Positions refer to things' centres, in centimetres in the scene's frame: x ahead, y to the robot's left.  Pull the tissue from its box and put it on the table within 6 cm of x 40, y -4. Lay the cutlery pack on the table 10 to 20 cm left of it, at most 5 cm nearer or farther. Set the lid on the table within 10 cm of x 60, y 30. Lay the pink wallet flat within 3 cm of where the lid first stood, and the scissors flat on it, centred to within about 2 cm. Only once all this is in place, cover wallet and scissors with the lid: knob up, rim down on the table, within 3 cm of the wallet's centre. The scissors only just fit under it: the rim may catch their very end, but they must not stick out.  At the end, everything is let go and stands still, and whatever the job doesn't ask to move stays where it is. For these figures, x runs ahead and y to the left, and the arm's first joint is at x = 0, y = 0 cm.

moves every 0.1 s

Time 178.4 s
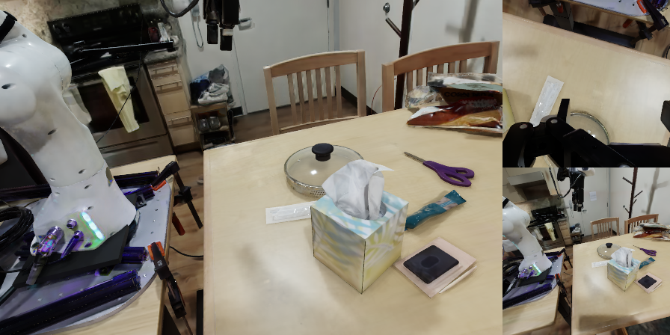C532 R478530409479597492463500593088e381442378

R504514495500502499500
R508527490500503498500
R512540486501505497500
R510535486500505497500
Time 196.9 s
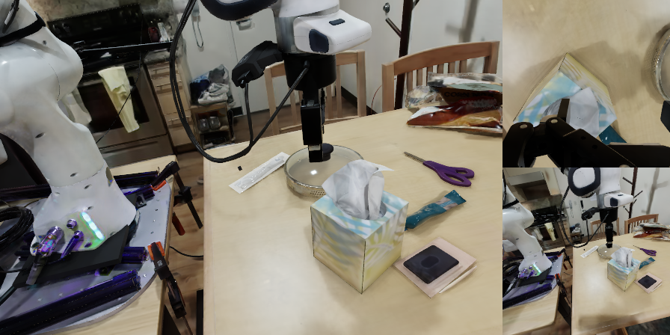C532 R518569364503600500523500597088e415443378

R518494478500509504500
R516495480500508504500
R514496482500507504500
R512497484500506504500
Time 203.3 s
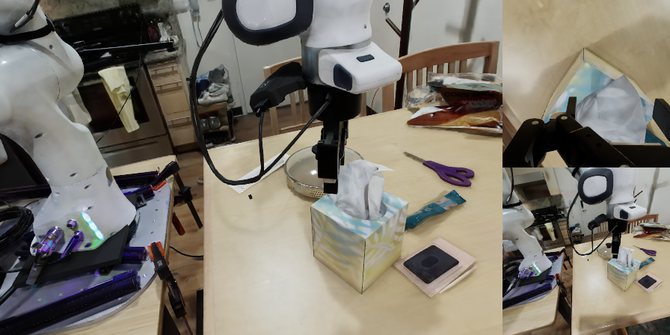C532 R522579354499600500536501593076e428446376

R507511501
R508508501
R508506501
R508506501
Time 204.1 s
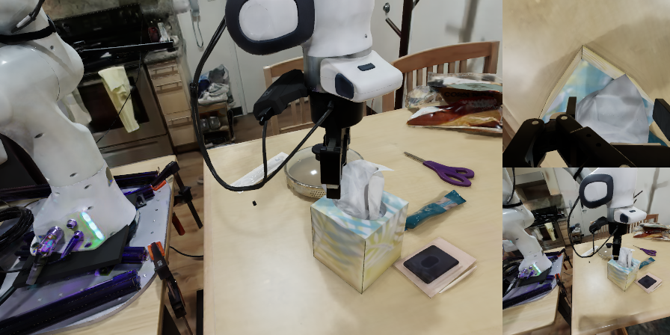C532 R523581354500600500536500593076e430447376

R503500500
R503499499
R502498499
hold
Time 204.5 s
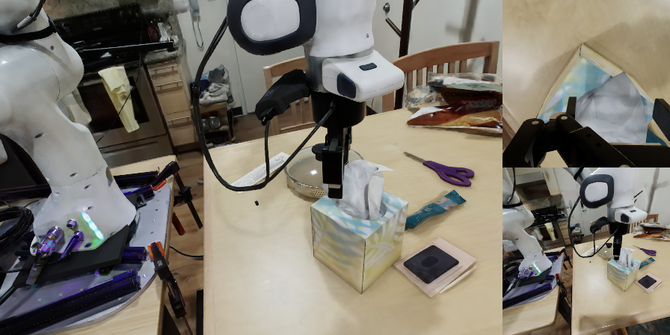C532 R524581355500600499536500593076e430448377

hold
hold
hold
hold
R499500500501499501460
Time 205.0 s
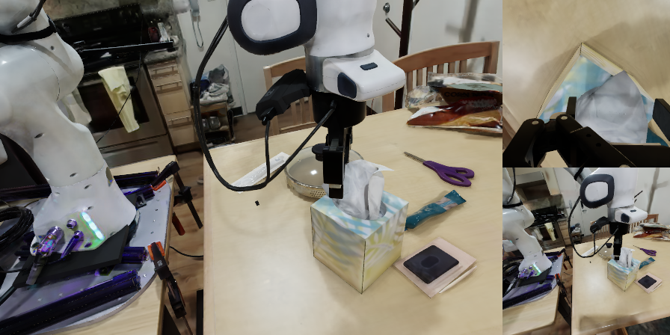C532 R524581354500600499536500593075e430448376

R499500500501499500460
R499500500500499500460
R499500500500500501460
R499500500500500501460
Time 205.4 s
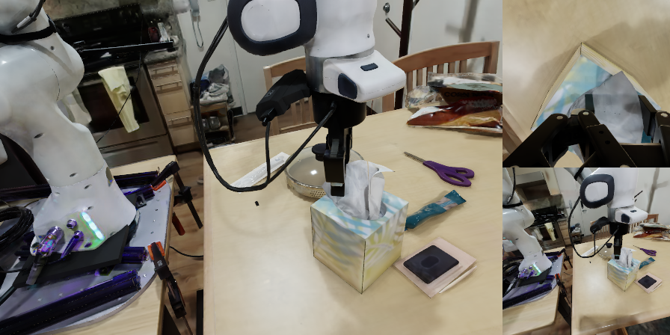C532 R524581354500600500536500593041e430448376

R499500500500500501460
R499500500500500501463
R499500500500500500472
R498500500500500500473
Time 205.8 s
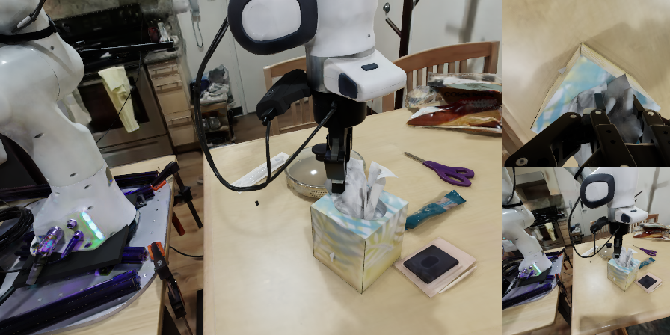C532 R524581354500600500535500593027e430448376

R499500500500500500473
hold
hold
hold
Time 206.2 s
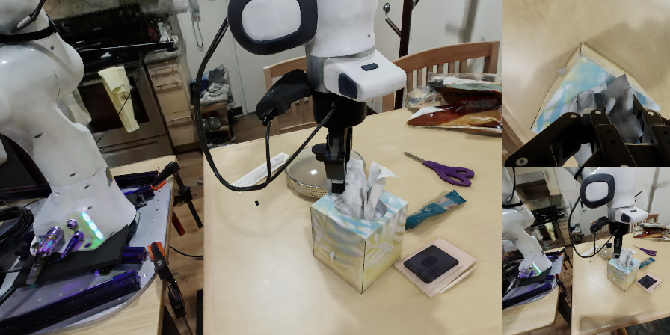C532 R524581354500600500535500593027e430447376

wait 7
R499476500
R499452500
R499431500
R500418498
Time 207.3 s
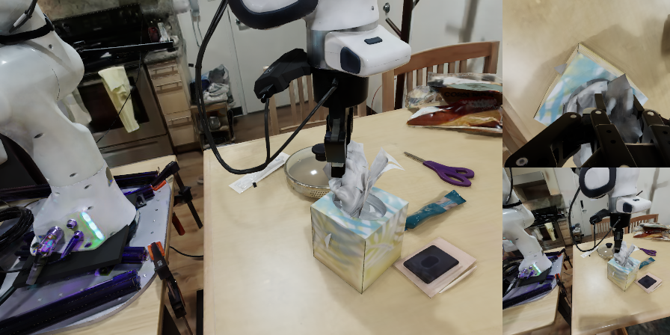C532 R524571355499600502535499594027e425446377

R497429498
R494446498
R491469501
R490484503497502501490
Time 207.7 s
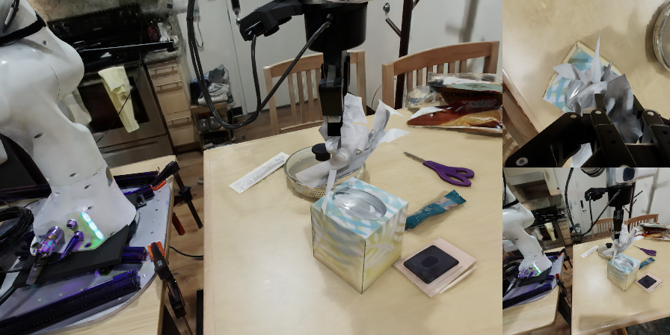C532 R523554356500600502534498594027e415442377

R487498507497502501490
R484506512497502500490
R478516518497502500490
R474523522497502499490
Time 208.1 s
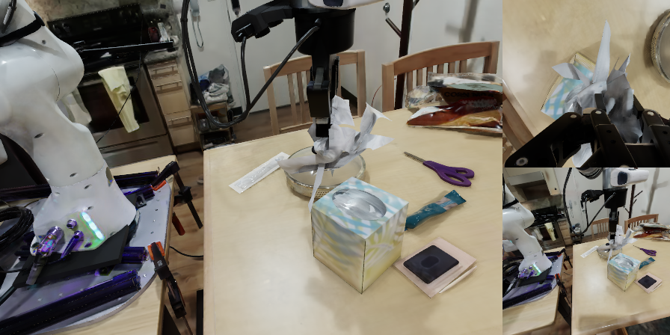C532 R519557359497600502534499594027e413442377

R473527524497502498490
R480520518497502497490
R481521517497502496490
R481522518497502496490
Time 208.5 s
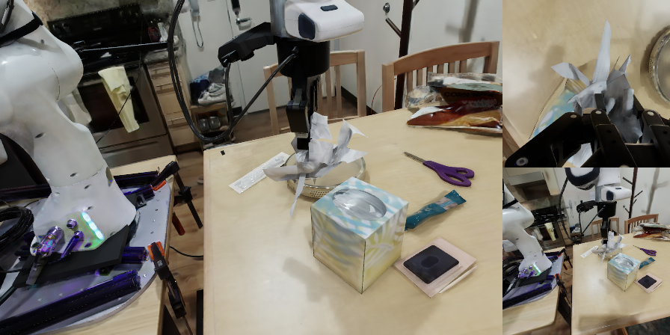C532 R512565366496600502534499594027e411442378

R478527521497502496490
R482521517497501496490
R482524517497501496490
R482526517498501496490
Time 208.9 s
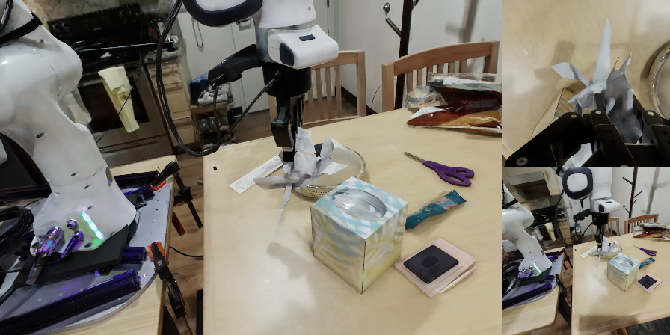C532 R505573371496600502534500594027e410441379

R481530519498502496490
R485524516498502496490
R486527518498502496490
R486530519498502496490
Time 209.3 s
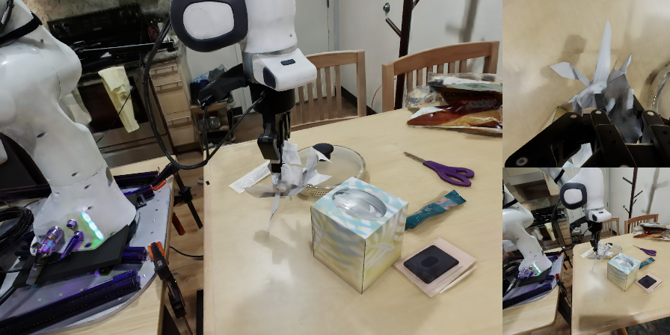C532 R499582376497600501534500594027e411442379

R485536521498502497490
R488530517499502497490
R488531517499502497490
R489533518499502497490
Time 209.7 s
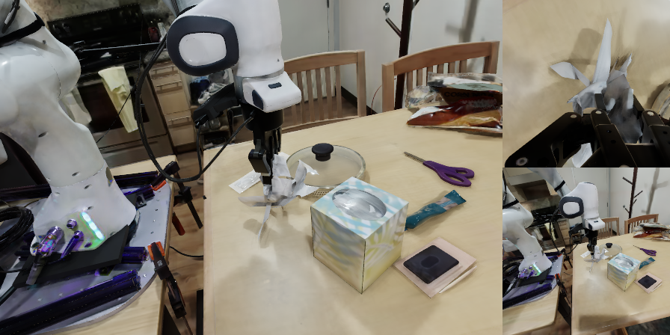C532 R494591380497600500534501594027e415442381

R488534519500502497490
R492525516500502497490
R495524514500502497490
R498521511500503497490
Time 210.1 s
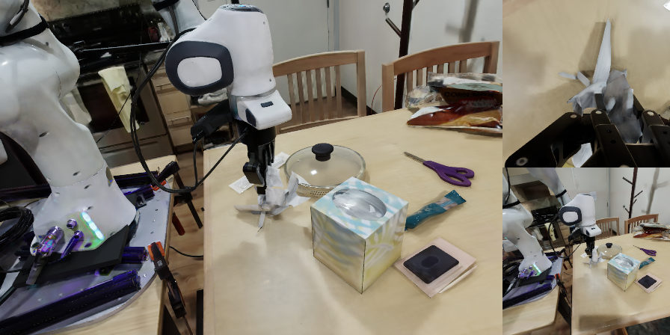C532 R490599383497600500533501594027e421444382

R499521511500503497490
R499519510500503497490
R500517509500503497490
R502514507500502497490
